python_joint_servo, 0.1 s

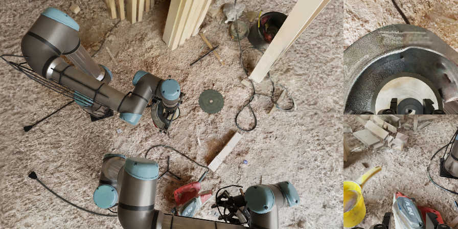R joints 66 -61 55 -46 -116 -27, 489 -471 333, -69 -17 -70, -23 97 0, 48. L joints 47 -90 105 -105 -90 -1, 440 49 231, -1 0 -100, 66 75 -1, 35. Camera 370 -195 1172, 7 22 -97, 95 -30 0
right.servo_j([1.158, -1.056, 0.965, -0.799, -2.018, -0.478])
right.gripper.move(0.048)
left.servo_j([0.828, -1.570, 1.836, -1.833, -1.574, -0.017])
left.gripper.move(0.035)

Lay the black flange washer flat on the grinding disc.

left.servo_j([0.827, -1.570, 1.838, -1.835, -1.574, -0.018])
left.gripper.move(0.025)
